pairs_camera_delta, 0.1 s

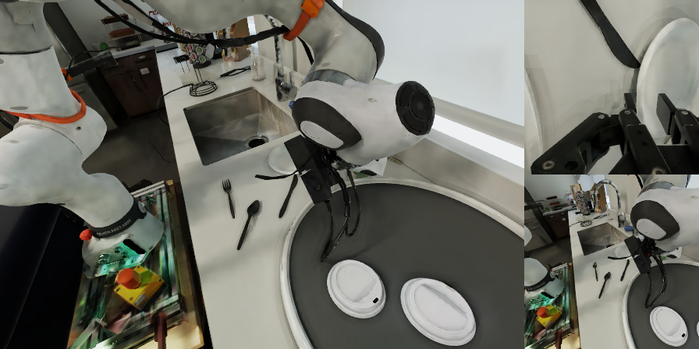R 129 -21 591, -18 18 97, -42 -90 9, 27. Camera 435, -15 -72 -67

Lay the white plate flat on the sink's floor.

position x=-1 y=+9 z=+12 rotation rx=-0.8 ry=+1.0 rz=-0.3
